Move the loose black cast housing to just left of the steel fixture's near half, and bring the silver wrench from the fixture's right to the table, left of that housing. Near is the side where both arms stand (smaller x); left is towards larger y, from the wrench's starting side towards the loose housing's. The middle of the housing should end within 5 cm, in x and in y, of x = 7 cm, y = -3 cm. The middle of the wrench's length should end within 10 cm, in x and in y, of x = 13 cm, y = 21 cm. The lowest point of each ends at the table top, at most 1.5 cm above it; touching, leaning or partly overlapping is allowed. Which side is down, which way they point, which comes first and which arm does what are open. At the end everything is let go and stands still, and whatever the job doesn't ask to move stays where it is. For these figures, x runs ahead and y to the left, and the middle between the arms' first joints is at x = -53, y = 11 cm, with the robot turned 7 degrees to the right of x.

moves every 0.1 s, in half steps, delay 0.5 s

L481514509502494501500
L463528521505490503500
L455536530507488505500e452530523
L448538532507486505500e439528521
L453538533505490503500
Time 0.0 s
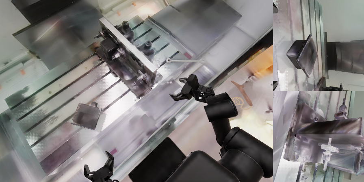C569 R553697333432556546554497584107e622695241 L447699239446524580583501556107e528684128

L452536534505488503500
L449534535507486505500e448526539
L450532536508488503500e438522532
L450528540502492504500
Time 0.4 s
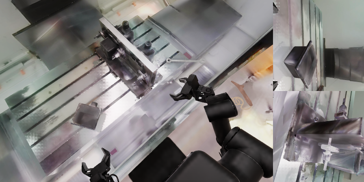C569 R553697333432556546554497584107e622695241 L438705243438520576578501563107e523688132

L452522540502492504500
L458512536505492503500e449512535
L467512530503494502500e445506523
L482504519
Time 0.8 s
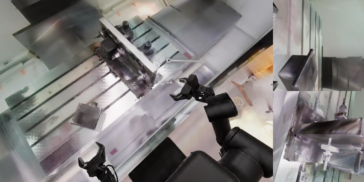C569 R553697333432556546554497584107e622695241 L427714250430516570571500570107e513694140

L487502515502498501500
L484504516
L485504519e463498508
L487500515e460496501
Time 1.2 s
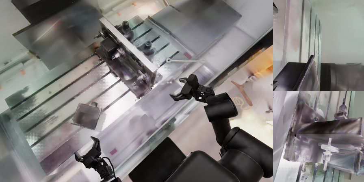C569 R553697333432556546554497584107e622695241 L420717256427513567567500574107e506696146

L489500512498500503500
L490502510
L489502512500498500500
L489502512e477498508
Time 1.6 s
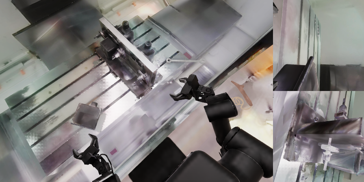C569 R553697333432556546554497584107e622695241 L417718259426513566566499575107e501697149

L494500508e481498503
L498498503
hold
hold
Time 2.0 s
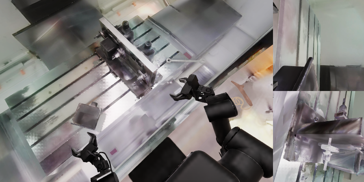C569 R553697333432556546554497584107e622695241 L414719261425512565566500575107e497697150

L493498520502506501500
L486498541502514501500
L496494548502516501500
L510492548502514501500
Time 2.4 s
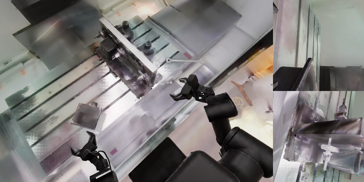C569 R553697333432556546554497584107e622695241 L414719261425512565565500576107e494696151

L526496547502510501500
L537498548502510501500
L543498547502510501500e489500516
L541498546502510501500e486498517
L536498547502512501500
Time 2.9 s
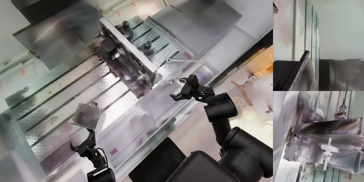C569 R553697333432556546554497584107e622695241 L413719270432512572572500569107e491697155

L534498548502512501500
L534496548502510501500
L535496551503510500500
L535496544503512500500
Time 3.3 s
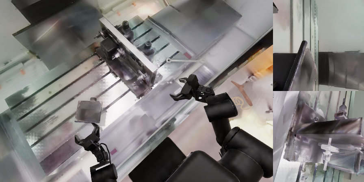C569 R553697333432556546554497584107e622695241 L421719279436510576577500564107e490697159

L535494534502510501500e484496513
L529494525502508501500e483496507
L524496514502506501500
L521498508502504501500
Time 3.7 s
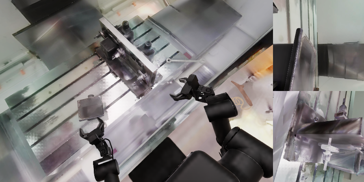C569 R553697333432556546554497584107e622695241 L427719288442510581581500558107e488697163

L519498504
L519498504502504501500
L517498504e488496496
L517500504e486496495
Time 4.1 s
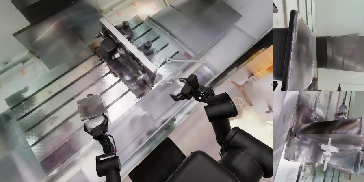C569 R553697333432556546554497584107e622695241 L434718293447508585585500553107e487697165

L515498503500504500500
L510496502
hold
hold
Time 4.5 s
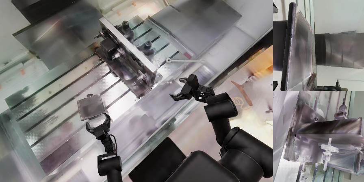C569 R553697333432556546554497584107e622695241 L437717294449507586586500552107e487697165

hold
hold
Le528508505
Le556516510
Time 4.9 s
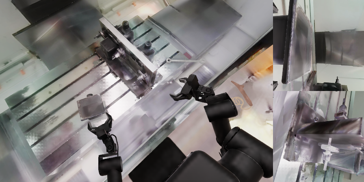C569 R553697333432556546554497584107e622695241 L439717294450507586586500550107e487697165

Le571518518
L495502497e567514520
L495502497
L495502497
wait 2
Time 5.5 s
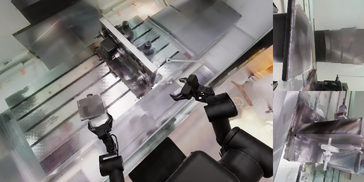C569 R553697333432556546554497584107e622695241 L439717295451507587587501549107e493699166

L484498506502506501500
L469496510503514502500
L458494522502512504500e433486512
L463494532502510504500e431484522
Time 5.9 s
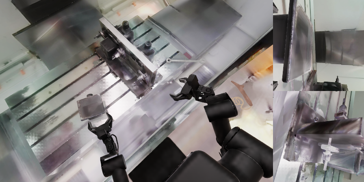C569 R553697333432556546554497584107e622695241 L439717294450507586587500550107e498700168

L477488540502512504500
L482484539503508502500
L488488524503502502460
L498494510502500501460e485494507
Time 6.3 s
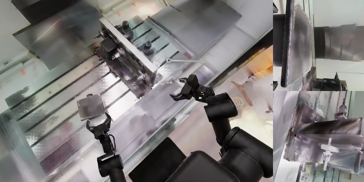C569 R553697333432556546554497584107e622695241 L435717296456506590590499544107e493699170

L500498503500500500467e487496498
L500498503499502502471
L500498503500500500471
L500498503500500500471
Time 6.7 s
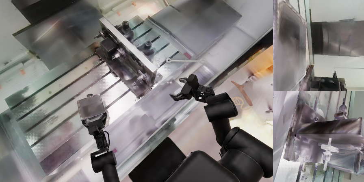C569 R553697333432556546554497584107e622695241 L431715303461503592592500539099e485697174

L500478503502500501490
L500456503505500503490
L515442513509500504490
L526430526512500504490
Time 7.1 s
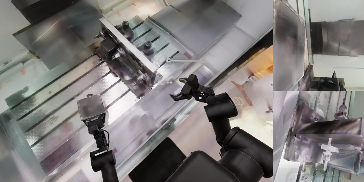C569 R553697333432556546554497584107e622695241 L431715303461504592592500539095e484696174

L531434529512502504490e483494507
L523446523511502505490e477492506
L510454517508502506490
L506452516509500504490
L507452517509500504490
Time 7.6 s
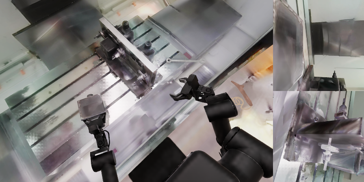C569 R553697333432556546554497584107e622695241 L434712304461504592592500539095e484696173

L509452519510500502490
L509452519510500502490e481492509
L505454513509500504490e477490506
L500454510510502507490
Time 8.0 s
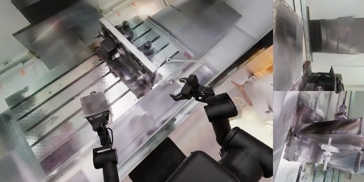C569 R553697333432556546554497584107e622695241 L438710307462504592592500538095e482695174

L497454508511500505490
L496458509510500502490
L497462508509500501490
L497460508509500501490
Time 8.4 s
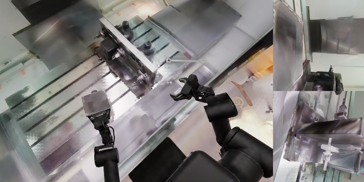C569 R553697333432556546554497584107e622695241 L440710308462504592592500538095e481695175

L497460508509500504490
L497460508509500504490
L495460507509500504490
L495460507510500502490
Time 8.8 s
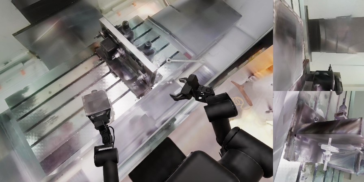C569 R553697333432556546554497584107e622695241 L440709308462503592592500538095e480695175

L495460507509500501490
L497462508508500503490
L495460507509500504490
L495460507509500504490
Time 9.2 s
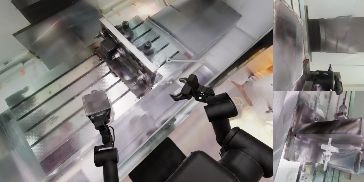C569 R553697333432556546554497584107e622695241 L440709308462503592592500538095e480695175

L495460507509498504490
L495462507508500503490
L497462508509500501490
L497460508510500502490
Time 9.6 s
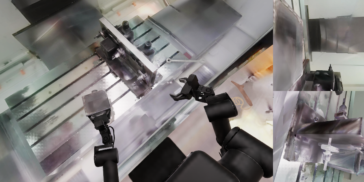C569 R553697333432556546554497584107e622695241 L440709308462503592592500538095e480695175

L497460508509500504490
L495460507509500504490
L495462507508500503490
L495462507508500503490
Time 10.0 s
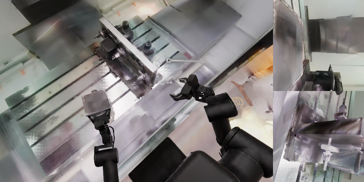C569 R553697333432556546554497584107e622695241 L440709308462503592592500538095e480695175

L497462508510500502490
L497458508510500502490
L497460508508500503490
L497462508508500503490
L495460507510500502490
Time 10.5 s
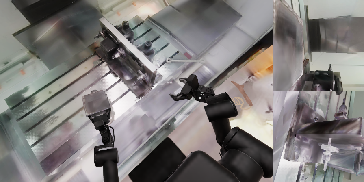C569 R553697333432556546554497584107e622695241 L440709308462503592592501538095e480695175

L495460507510500502490
L497460508509500504490
L497462508508500503490
L497462508509500501490
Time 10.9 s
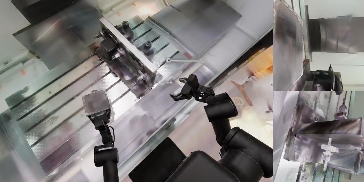C569 R553697333432556546554497584107e622695241 L440709308462503592592500538095e480695175

L495460507510500502490
L495458507509498504490
L495460507509498504490
L497462508509500501490
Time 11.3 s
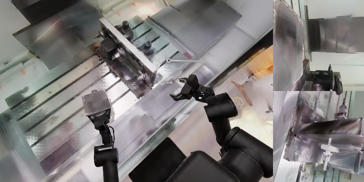C569 R553697333432556546554497584107e622695241 L440709308462503592592501538095e480695175

L499460509509500501490
L497460508509500504490
L497460508509500504490
L497460508510500502490
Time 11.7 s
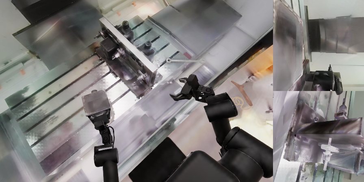C569 R553697333432556546554497584107e622695241 L440709308461503592592501539095e480695175

L516462526509500501490
L537462545509502501490
L552460561510504502490
L552460561509502504490
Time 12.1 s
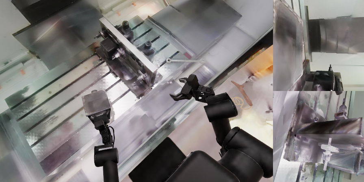C569 R553697333432556546554497584107e622695241 L440709308461503592592501539095e480695175

L551458560510500502490e496490551
L532458542509502501490e483486535
L533458543509504504490
L536464550509500504490
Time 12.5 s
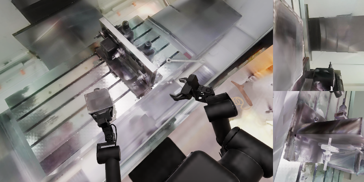C569 R553697333432556546554497584107e622695241 L447709316462503593593501538095e482695180

L549466556509502501490
L536460542509502501490e490484539
L517470529509500501490e479482529
L508484523508502503490
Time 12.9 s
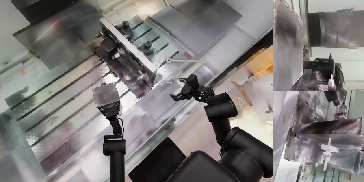C569 R553697333432556546554497584107e622695241 L455710323462503593593501538095e483694188

L510490521506502502490
L512484521507502500490
L507472517509500501490
L505478511506500502490e480486515
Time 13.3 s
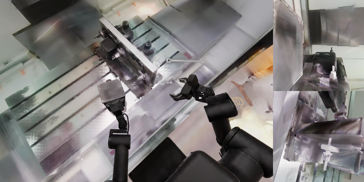C569 R553697333432556546554497584107e622695241 L461711329463503593593500537095e485692193

L503484510e476486513
L503488510505504503490
L500494507
L501498506502500501490
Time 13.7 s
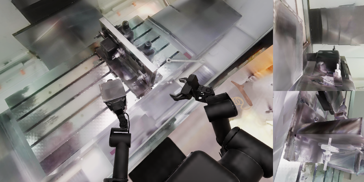C569 R553697333432556546554497584107e622695241 L462714331463504593593501537095e484691197

L501502506
L502500504e489492509
Le487492505
hold
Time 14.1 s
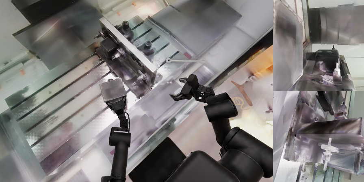C569 R553697333432556546554497584107e622695241 L463714331464502593593500536094e482690198

hold
hold
L500502500498500499514
L500506500497500498513
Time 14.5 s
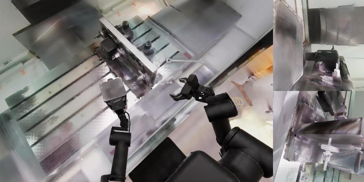C569 R553697333432556546554497584107e622695241 L463715332463501593593500537094e482689199

L500506500497500498511
L497506500494500498500
L507504476e476500476
Re517494507 L516498453e469504454
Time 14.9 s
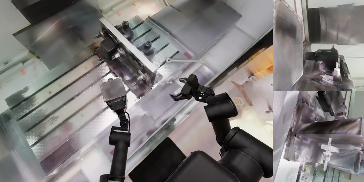C569 R553697333432556546554497584107e622695241 L463715332464502593593500536095e481689199

Re520492507 L523502436502492501500
R506500502 L525502430500482500500
L525504447500484497500
L525502447500484497500
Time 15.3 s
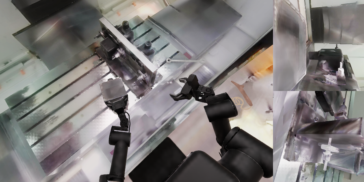C569 R553697333432556546554497584107e623694242 L463716331463505593593500537106e480689197

L526500438500480500500
L531502434498480499500
R508502510499498494495e523490526 L531502434498480499500
R515504520498494489495e536484547 L533500432500480497500
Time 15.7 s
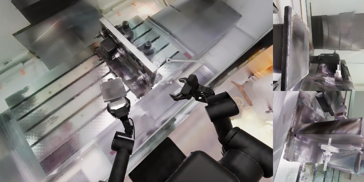C569 R553698333431556546554498584107e624694242 L468715319455505589589500545106e478691188

R523506530499494487500 L535502432500482497500
R527508538499494484489 L529500430498484499500e510506465
R531510543497492481490 L522500427498484499500e508506461
R532508549496490478492 L518498429498484499500
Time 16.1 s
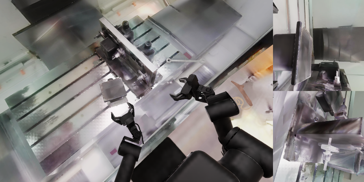C569 R553698333432557545554498584106e626693245 L472714306441504581581501559106e481694181

R530508551496490478488 L510498426500488497500
R530510551498490479490 L502494428500492497500
R530512548498488479493 L494494425497492498500
R530514548496488478490 L488492426497494498500e513496426
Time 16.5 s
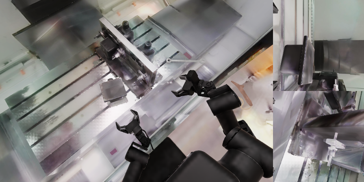C569 R558700340437566540548493587094e633688256 L478713292431504572572500569106e483696173

R530514548496490478491 L483490427e515492420
R527512548496490478493 L475496424498494496500
R524514549496490478490 L472492429
R525516552496490478491 L468488431497498498500
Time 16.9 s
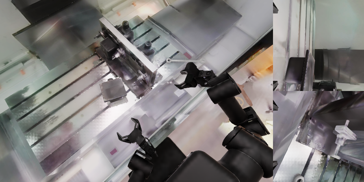C569 R566702351446577533539488591082e640678272 L478710276426506567567500574106e484695161

R525516552496490478494 L465488432e489466424
R524516553496490478490 L464486433498502499500e491462423
R522516552496490478492 L463490430497502498500
R521516554496490478494 L462488432
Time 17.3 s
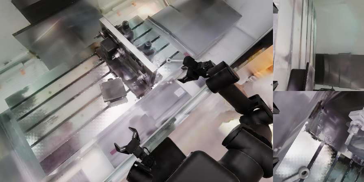C569 R571704359455585528531485594072e643669283 L475708264425507565565499576106e483692149

R519518557496490478491 L464486433497502498500
R518518559496490478492 L464486433
R516516560498490479495 L464486436496502499500e472434446
R511516561497490481493 L464488436e473430452
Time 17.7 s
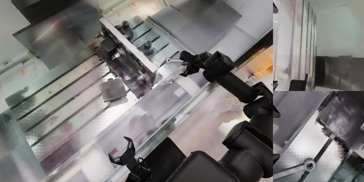C569 R575708370467592522521484596060e641659294 L468705251425509566566499575106e478684136

R506516558497492481494 L468488438497502498500
R500514549499492484500 L472492449
R500510539498494489500 L477492460
R500506522499498494500 L487496476
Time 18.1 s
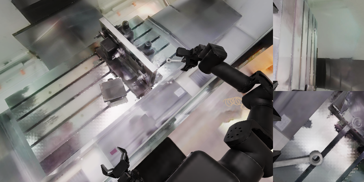C569 R580713382483597516509485598051e633652304 L460702236427511567568499574106e470670125

R497506518499498494495 L489496480
R499508519497496493495 L488494479498502499500
R499508519497496493500 L488496479
R500506517 L490496483e497480490
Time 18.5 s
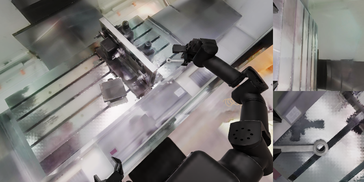C569 R581716391492599514503486599047e624653309 L455700227428513568568500573106e465660120

R498506513500498497500 L492496487e501486491
R500504510 L494498488
R499504509498498496500 L494498488
R500504510 L494498488
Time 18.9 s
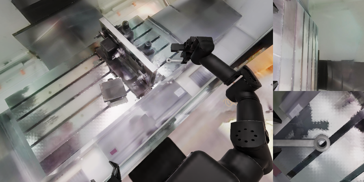C569 R582717394496599513500487599043e619653311 L453699224428513569569500572106e462654119

R497504508500498497500 L492498490
R500504507 L493498493
R498502503 L496500495
L497500498
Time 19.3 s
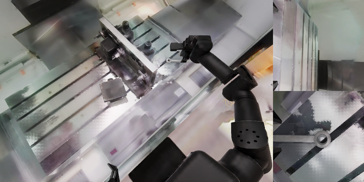C569 R582718396498599512499488599043e616653312 L452698222428513569569500572106e461652118

hold
hold
hold
hold
